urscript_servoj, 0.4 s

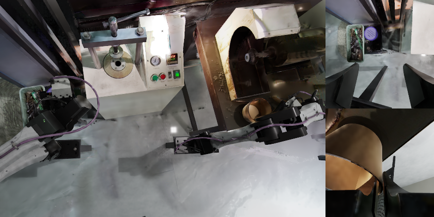R joints -74 121 94 -68 -8 -29, 104 -640 43, 11 13 -99, -69 -70 -17, 7. L joints -51 52 40 -55 -45 -46, 186 243 127, 72 24 -65, 16 -97 -17, 78. Camera 1 -7 1027, 16 -14 -98, -4 -99 14
servoj([-1.2830, 2.1107, 1.6360, -1.1947, -0.1416, -0.5147]) # right
rq_move(234) # right
servoj([-0.8849, 0.9154, 0.7049, -0.9665, -0.7827, -0.8023]) # left
rq_move(26) # left

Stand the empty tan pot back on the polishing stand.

servoj([-1.2943, 2.1842, 1.6644, -1.1389, -0.1483, -0.5172]) # right
rq_move(255) # right
